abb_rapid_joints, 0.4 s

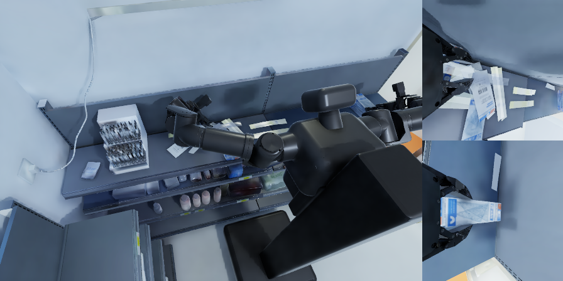R joints 143 -74 -100 -81 -90 -3 28, 353 -704 70, 67 2 -74, 6 -100 3, 75. L joints 72 115 45 -83 53 -2 -47, 486 316 36, 15 -55 -82, -97 -22 -3, 47. Camera -367 512 1027, 59 -14 -80, -23 -97 0
T_ROB_R: MoveAbsJ [142.9,-73.8,-99.5,-80.6,-89.7,-2.5,27.5], vmax, fine, tool0;
T_ROB_R: g_MoveTo 75.0;
T_ROB_L: MoveAbsJ [72.4,114.8,45.2,-83.1,52.5,-1.8,-47.5], vmax, fine, tool0;
T_ROB_L: g_MoveTo 46.7;

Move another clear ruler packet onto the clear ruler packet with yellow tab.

T_ROB_R: g_MoveTo 62.1;
T_ROB_L: MoveAbsJ [72.0,114.3,45.0,-84.3,52.2,-1.1,-47.0], vmax, fine, tool0;
T_ROB_L: g_MoveTo 45.8;
